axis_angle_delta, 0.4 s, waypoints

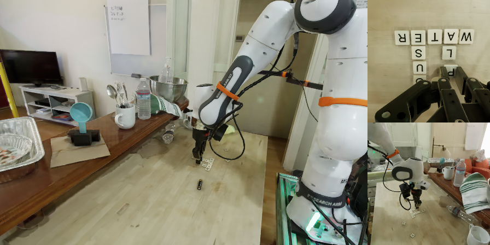R 434 -94 25, -1 0 -100, 1 100 0, 17. Camera 224 637 525, 34 -86 -39, -92 -39 4

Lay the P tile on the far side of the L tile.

position: -0.2 -0.1 -1.0; rotation: -0.03 -0.84 0.54 0.1; gripper: 0.0
